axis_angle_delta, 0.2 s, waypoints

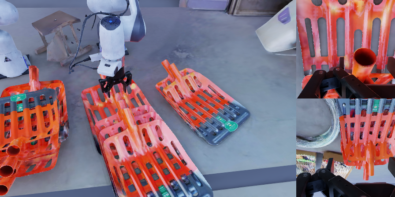R 346 -362 398, 49 -2 -87, 0 100 -2, 88. L 555 160 142, -4 1 -100, -8 100 1, 71. Camera 1268 -22 809, -65 31 -69, 40 92 4

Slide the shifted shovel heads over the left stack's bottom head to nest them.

left position: 0.5 -0.2 -3.9; rotation: -0.83 -0.56 0.00 0.6; gripper: 6.8
